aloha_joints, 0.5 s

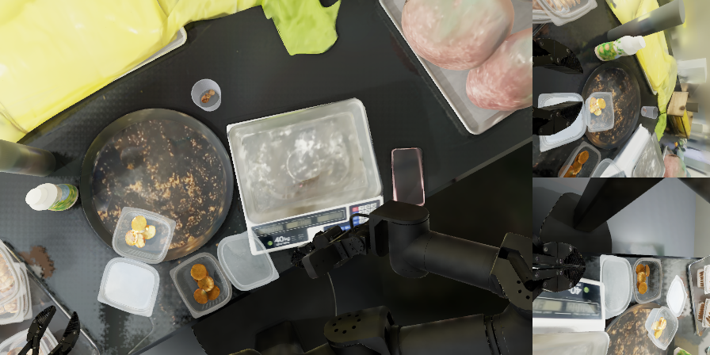R joints -21 -116 60 -148 -34 -1 29, 167 -197 127, -2 62 -78, 100 5 1, 0. L joints 36 22 57 -154 17 56 -73, 285 331 217, 62 -53 -58, -65 -76 0, 43. Camera 319 -188 1396, 5 -2 -100, -42 -91 0
[0.624, 0.387, 1.003, -2.682, 0.293, 0.973, -1.267, 0.41, -0.365, -2.032, 1.051, -2.586, -0.598, -0.021, 0.506, 0.00]

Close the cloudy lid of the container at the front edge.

[0.624, 0.387, 1.003, -2.682, 0.293, 0.973, -1.267, 0.41, -0.290, -1.843, 1.067, -2.532, -0.498, 0.086, 0.456, 0.00]
